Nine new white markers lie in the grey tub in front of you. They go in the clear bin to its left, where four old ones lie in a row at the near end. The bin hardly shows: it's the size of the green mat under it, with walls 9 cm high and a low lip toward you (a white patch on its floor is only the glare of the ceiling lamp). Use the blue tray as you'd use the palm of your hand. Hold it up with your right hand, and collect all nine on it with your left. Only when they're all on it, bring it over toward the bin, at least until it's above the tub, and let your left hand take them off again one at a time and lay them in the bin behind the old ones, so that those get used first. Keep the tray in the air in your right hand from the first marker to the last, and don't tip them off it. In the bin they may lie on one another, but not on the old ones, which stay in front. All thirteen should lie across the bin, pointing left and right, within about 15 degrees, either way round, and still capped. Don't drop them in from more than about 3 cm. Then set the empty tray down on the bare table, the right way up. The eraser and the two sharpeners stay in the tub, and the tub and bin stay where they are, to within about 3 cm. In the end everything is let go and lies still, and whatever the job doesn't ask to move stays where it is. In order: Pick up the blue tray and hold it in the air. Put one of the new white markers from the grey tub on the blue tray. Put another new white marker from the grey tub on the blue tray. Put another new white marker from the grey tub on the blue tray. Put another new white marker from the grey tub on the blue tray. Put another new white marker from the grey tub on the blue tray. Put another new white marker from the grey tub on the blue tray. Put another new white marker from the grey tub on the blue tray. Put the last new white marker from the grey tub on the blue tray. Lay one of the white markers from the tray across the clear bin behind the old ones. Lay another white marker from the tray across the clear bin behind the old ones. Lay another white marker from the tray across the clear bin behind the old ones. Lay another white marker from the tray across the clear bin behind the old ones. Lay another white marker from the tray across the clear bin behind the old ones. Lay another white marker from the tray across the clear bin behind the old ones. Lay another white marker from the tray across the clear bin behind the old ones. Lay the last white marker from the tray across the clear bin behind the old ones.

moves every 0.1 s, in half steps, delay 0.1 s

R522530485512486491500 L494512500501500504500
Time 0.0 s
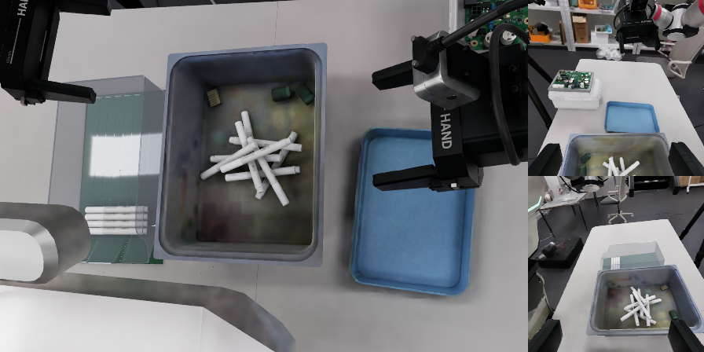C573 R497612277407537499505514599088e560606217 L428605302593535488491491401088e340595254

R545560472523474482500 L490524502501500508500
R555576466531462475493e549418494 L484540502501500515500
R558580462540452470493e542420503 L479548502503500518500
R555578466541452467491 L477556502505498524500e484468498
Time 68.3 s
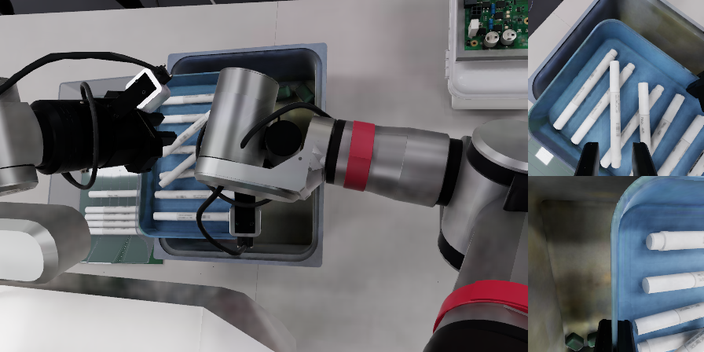C573 R446678282476597501403476505002e522616260 L419662296535590525559499419026e340584262

L524558512
L516560507
L507550502
L500540496
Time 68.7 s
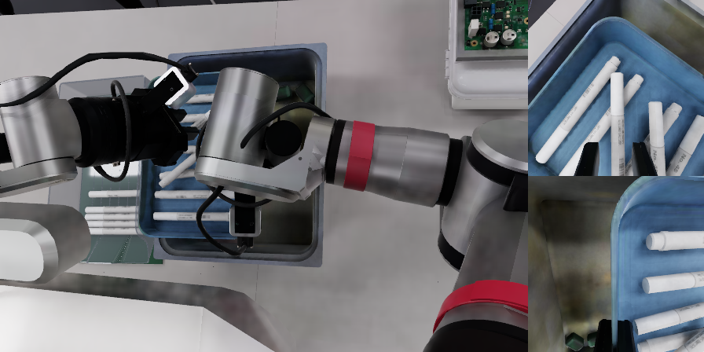C573 R446678282476597501403476505002e522616260 L423673299535590525559500419026e344593264

L499522496500500500483
L500508496498500501483
L501502497500500500491
hold
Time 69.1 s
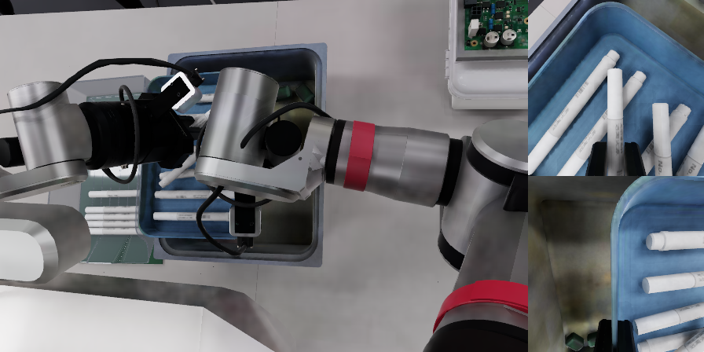C573 R446678282476597501403476505002e522616260 L423676299535590525559500419012e346595263

hold
L501504497
hold
hold
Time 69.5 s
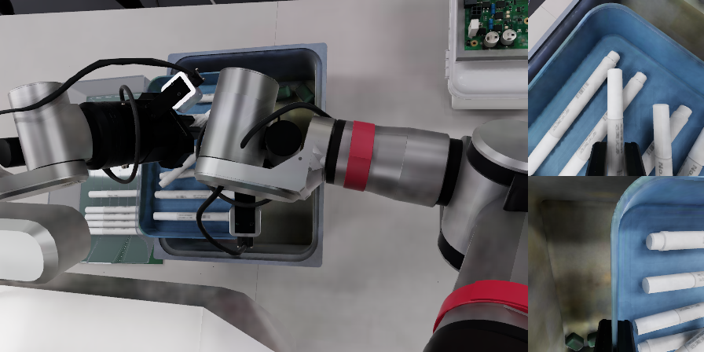C573 R446678282476597501403476505002e522616260 L423676299535590525559500419012e345595263

hold
L490466495
L481430495
L447406497503508501500
L415402492503516501500
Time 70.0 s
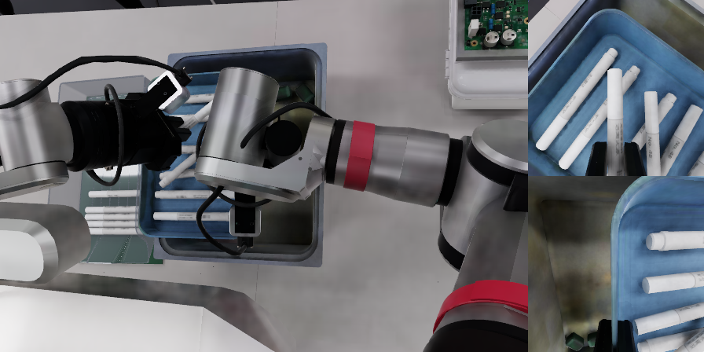C573 R446678282476597501403476505002e522616260 L419668297535591523558499418012e341587262

L388422487503520501500
L378440483503524501500
L368482476501526502500
L367514476501528502500
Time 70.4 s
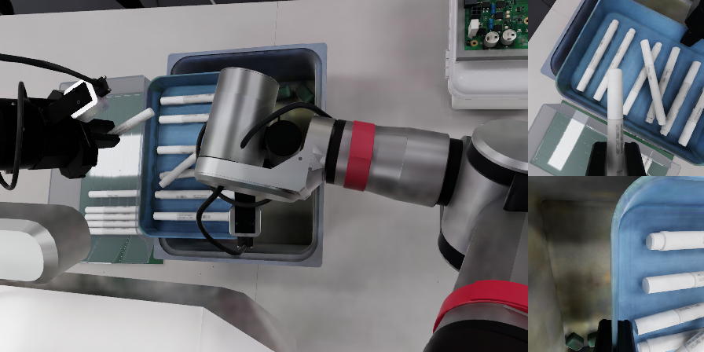C573 R446678282476597501403476505002e522616260 L397654293539590517542499409012e331560253

L383554479501530502500
L412552489503522501500e495508487
L414574488500524500500
L444556494500516500500
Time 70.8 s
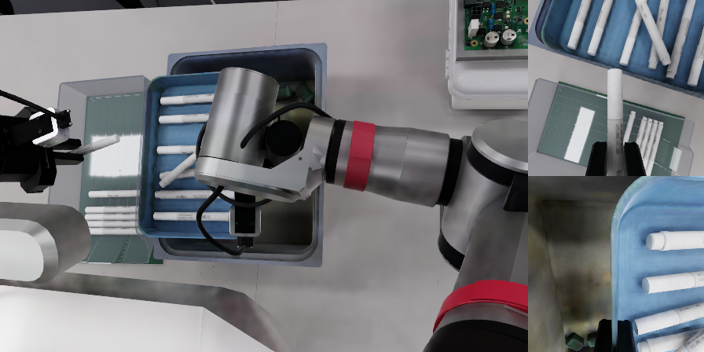C573 R446678282476597501403476505002e522616260 L379662289541591510525500403012e330556248

L459580494500518500500
L464614495500528500500
L474632493499526498500
L485630499499520498500
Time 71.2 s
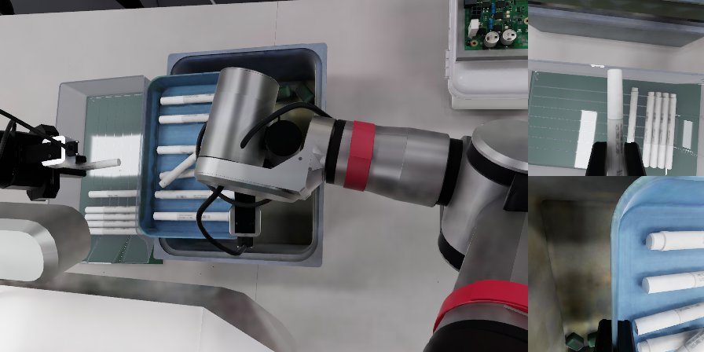C573 R446678282476597501403476505002e522616260 L370682287541591502506500400012e331572249

L494614500499512498500
L500600504502506499500
L502574506
L506554504
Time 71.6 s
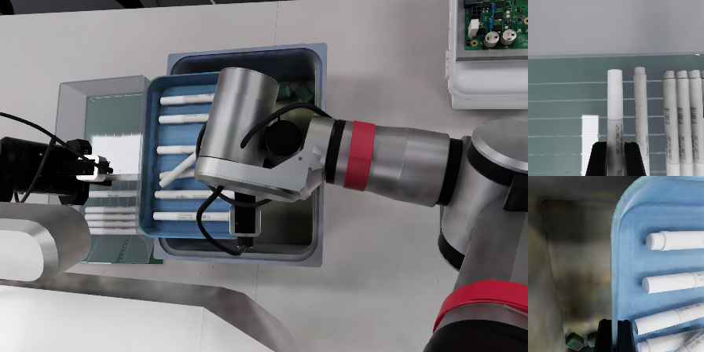C573 R446678282476597501403476505002e522616260 L367705286542591498497500400012e337594250

L503524507
L505504509
L504496509
L504496509
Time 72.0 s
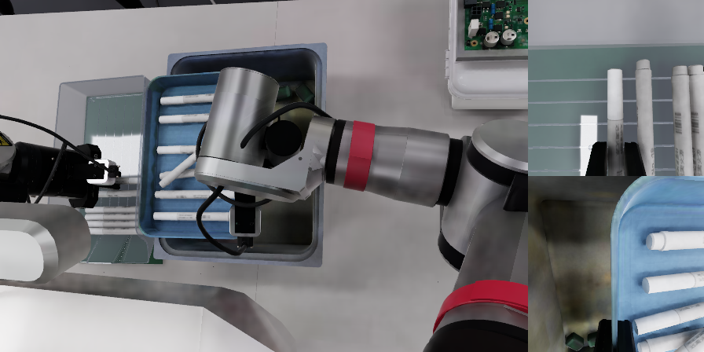C573 R446678282476597501403476505002e522616260 L367711286541591498498499400012e341600250

L504496509
L504496509
L502498506
hold
hold
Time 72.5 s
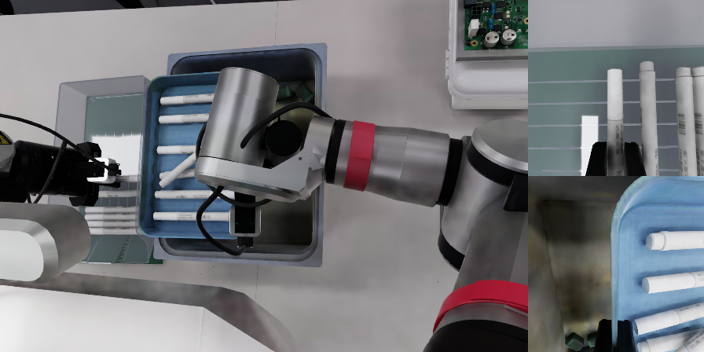C573 R446678282476597501403476505002e522616260 L368710287542591499498500400012e341599250

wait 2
L500498500500500500509
L500498500500500500509
L503466501500500500506
L504434500
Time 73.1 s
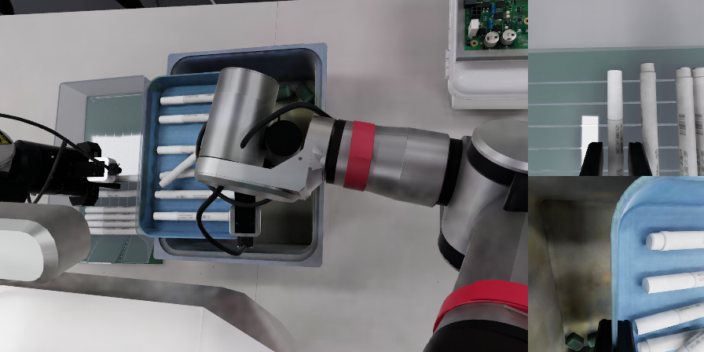C573 R446678282476597501403476505002e522616260 L368709287542591499498500400020e340597250

L522404496500490500500
L546386491498478501500
L556400489498472501500
L546438491500476500500
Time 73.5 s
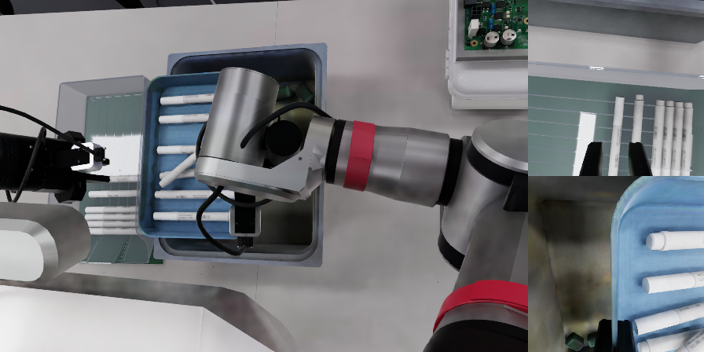C573 R446678282476597501403476505002e522616260 L375689287542591504512499401020e332580251

L539458489501480502500
L544452492502476499500
L550454489499478498507
L550460489499480498507
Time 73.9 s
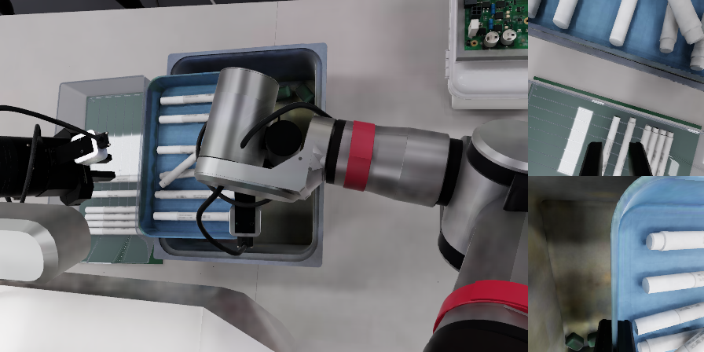C573 R446678282476597501403476505002e522616260 L384678286540591512530499405021e331570252

L537470496502484499500
L564452493502470499500e493514477
L600436487500460500500e497546480
L632424488503458497500
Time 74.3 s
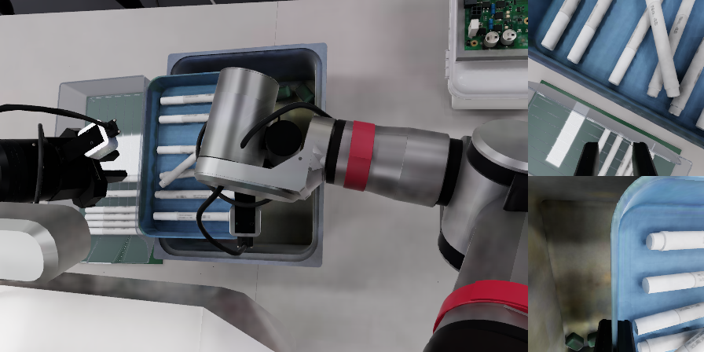C573 R446678282476597501403476505002e522616260 L395670285536591519547499412026e331571251

L623442491505476496500
L601470489
L550490496
L518496495
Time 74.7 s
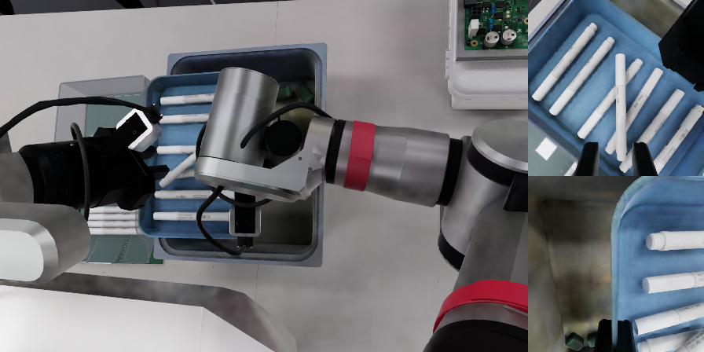C573 R446678282476597501403476505002e522616260 L416661283534590526559500420026e335586252

hold
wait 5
L512524508
L524548517
L523558515
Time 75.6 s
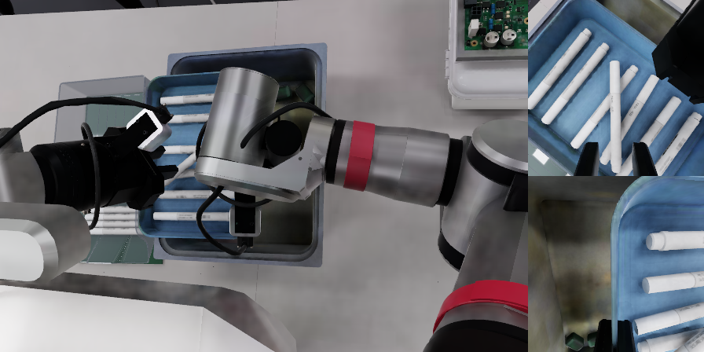C573 R446678282476597501403476505002e522616260 L418663283535590525559500419026e336589253

L514558509
L508548503
L501538497
L501520497500500500482
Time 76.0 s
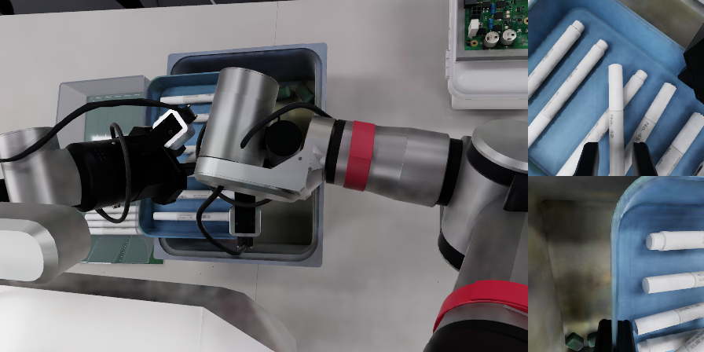C573 R446678282476597501403476505002e522616260 L421675286535590526559500419026e341598253

L502506499498500501482
L502502499498500501491
hold
hold
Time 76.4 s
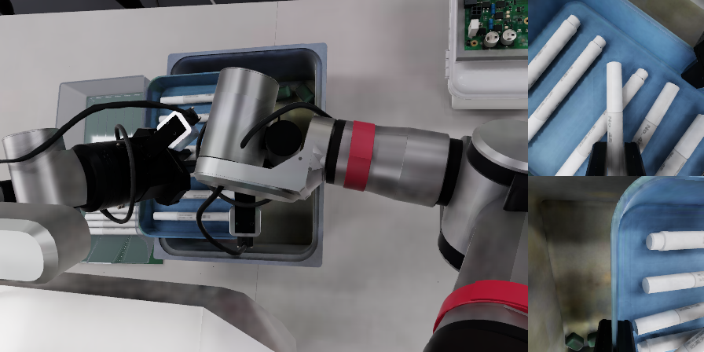C573 R446678282476597501403476505002e522616260 L422676286535590525559500419012e342599253

hold
L492468501500500500505
L482434503
L448414516502508499500
L414414520502514499500
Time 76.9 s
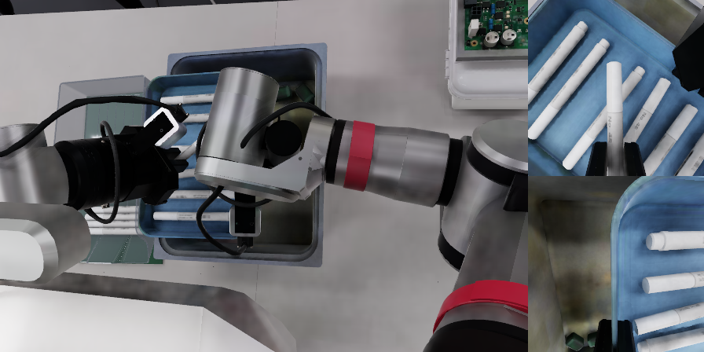C573 R446678282476597501403476505002e522616260 L420670285534591524559499419012e339595254

L389434528503520501500
L379452525503526501500
L370490529503526503500
L389516524501524504500
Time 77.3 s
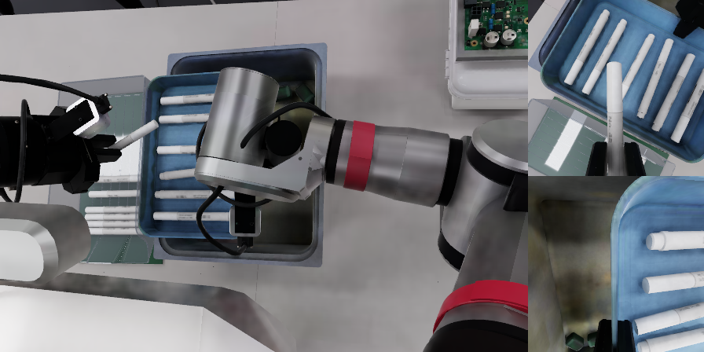C573 R446678282476597501403476505002e522616260 L397657289539590517542499409012e330562250

L413518519500518500500
L417544519502522499500
L440546512500516500500
L439570509498522501500e497564497
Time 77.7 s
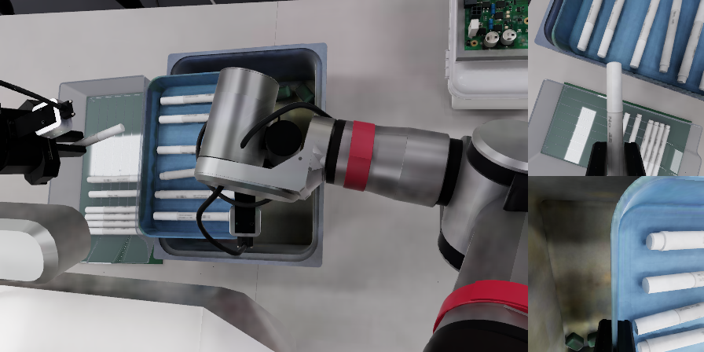C573 R446678282476597501403476505002e522616260 L382661293541590513529500404012e330557249

L444600511500528500500
L453620507499526498500
L474624504499524498500
L485624506499520498500
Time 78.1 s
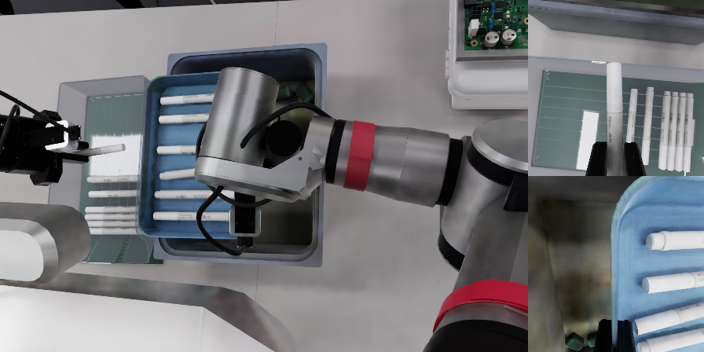C573 R446678282476597501403476505002e522616260 L370681294542591504508500400012e331576249

L496608506499514498500
L500594504
L501568504
L505550502
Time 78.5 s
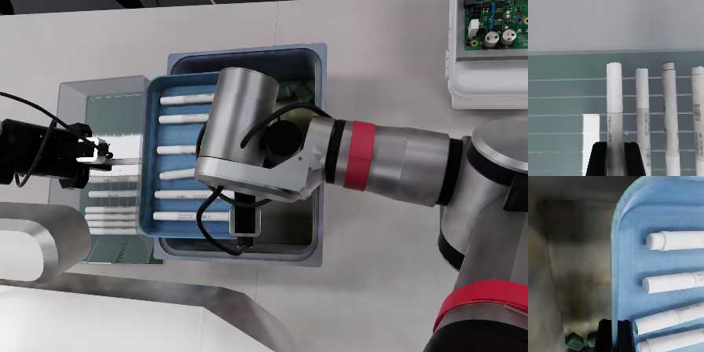C573 R446678282476597501403476505002e522616260 L367706294542591498498499400012e341599252

L505524507
L507504506
L504498505
L502498506
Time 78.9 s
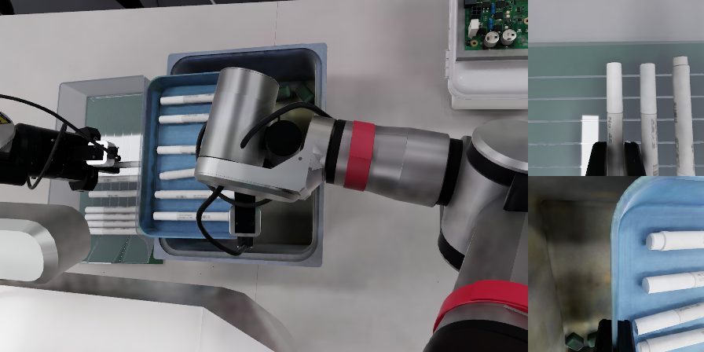C573 R446678282476597501403476505002e522616260 L367711294542591498498499400012e345604253

L502498506
L504498505
L501498504
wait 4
L501498502500502500514
L500498500500502500509
L501470497
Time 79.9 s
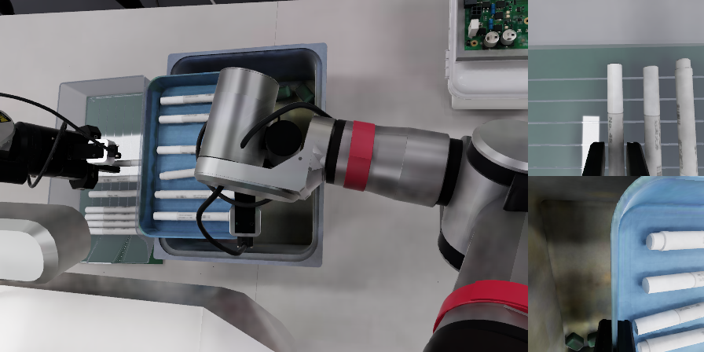C573 R446678282476597501403476505002e522616260 L367710295543591499498499400019e345603253

L500444496
L515418483
L532402471
L552402456
